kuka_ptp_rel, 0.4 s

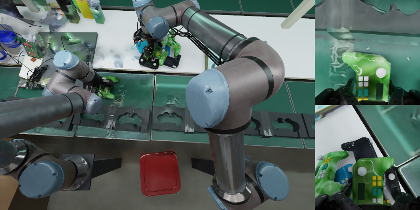R joints 115 -44 60 -101 -100 -30, 649 6 92, 0 -18 -98, -83 54 -10, 88. L joints 63 -80 135 -155 -95 -24, 450 298 28, 13 -15 -98, 5 99 -15, 73. Camera 85 0 757, 33 0 -94, 0 -100 0

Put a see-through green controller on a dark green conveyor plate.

R: PTP_REL {A1 0.01, A2 -0.05, A3 0.09, A4 -0.09, A5 0.00, A6 0.01}
R: GRIP(47.2)
L: PTP_REL {A1 0.00, A2 -0.01, A3 0.07, A4 -0.21, A5 -0.01, A6 -0.11}
L: GRIP(87.2)
